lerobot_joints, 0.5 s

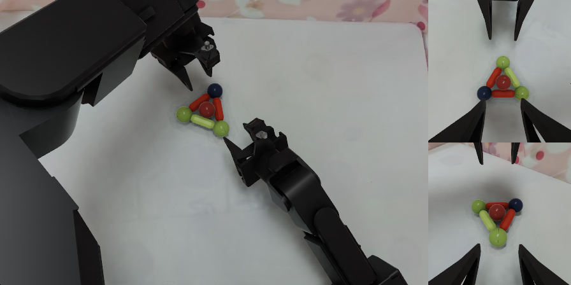R joints 1 7 28 -108 -6 2 47, 382 -13 77, 72 44 -54, 53 -85 1, 45. L joints 82 -8 -111 48 -28 -63 69, 487 58 120, -47 -34 -81, -57 82 0, 43. Camera 201 100 790, 23 -9 -97, -8 -99 7
{"right_j1.pos": 1.1, "right_j2.pos": 7.1, "right_j3.pos": 28.1, "right_j4.pos": -108.4, "right_j5.pos": -6.1, "right_j6.pos": 1.5, "right_j7.pos": 46.6, "right_grip.pos": 45, "left_j1.pos": 82.2, "left_j2.pos": -7.8, "left_j3.pos": -111.0, "left_j4.pos": 48.1, "left_j5.pos": -27.7, "left_j6.pos": -63.4, "left_j7.pos": 69.3, "left_grip.pos": 43}

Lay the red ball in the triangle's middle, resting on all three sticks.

{"done": true}
